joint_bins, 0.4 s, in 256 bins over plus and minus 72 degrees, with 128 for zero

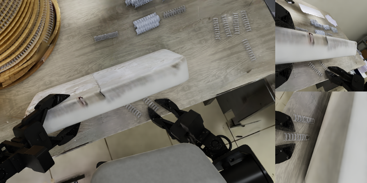R joints 25 -22 18 -146 3 46 25, 338 -13 10, 60 65 -47, 73 -68 0, 28. L joints 70 40 52 -163 6 14 -36, 302 209 149, 65 -54 -53, -74 -29 -61, 72. Camera 143 4 869, 27 4 -96, 1 -100 -4

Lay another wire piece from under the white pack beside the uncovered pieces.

128 128 128 128 128 127 128 24 128 128 128 128 128 128 128 124
